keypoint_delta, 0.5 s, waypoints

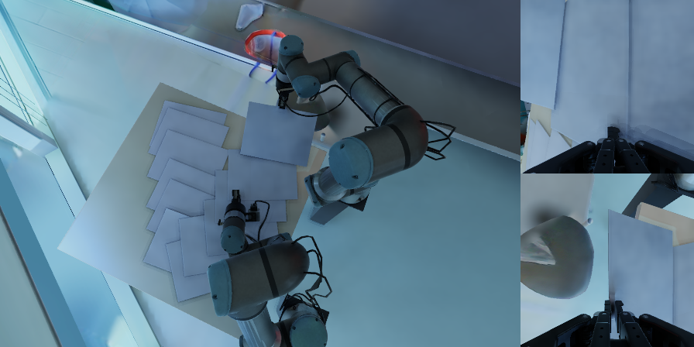R 86 1241 633, -4 99 -16, -20 -16 -97, 9. L -93 1356 297, -1 76 65, 1 65 -76, 0. Camera 1373, 0 96 27, 100 0 0

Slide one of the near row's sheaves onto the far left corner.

R492418458489493454493490472 L500499500500498502500504496
